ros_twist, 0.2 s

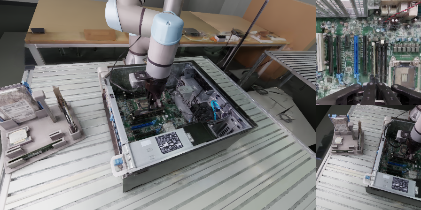R 410 -80 84, 0 0 -100, -100 0 0, 1. Camera 727 -264 500, -57 38 -73, 39 91 18

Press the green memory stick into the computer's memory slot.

twist: {linear: {x: 0.000, y: 0.000, z: -0.011}, angular: {x: 0.00, y: 0.00, z: 0.00}}
gripper: {position: 0.000}
